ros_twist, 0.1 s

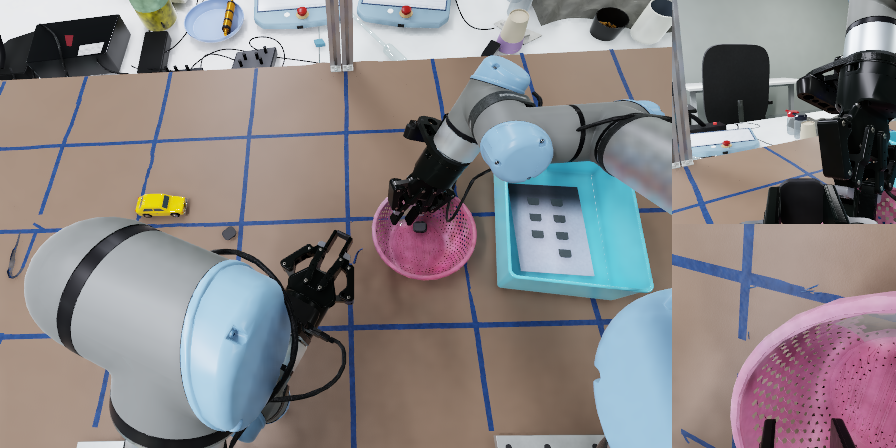R 503 -112 100, -29 40 -87, 11 -89 -44, 33. L 422 8 186, 87 -50 -1, -50 -87 0, 25. Camera 167 -10 806, 42 4 -91, -2 -100 -5

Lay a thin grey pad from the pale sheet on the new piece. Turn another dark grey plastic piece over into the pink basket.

right_twist: {linear: {x: -0.020, y: 0.046, z: 0.030}, angular: {x: 0.48, y: 0.25, z: 0.30}}
right_gripper: {position: 0.038}
left_twist: {linear: {x: 0.006, y: -0.014, z: 0.002}, angular: {x: 0.00, y: 0.00, z: 0.00}}
left_gripper: {position: 0.000}
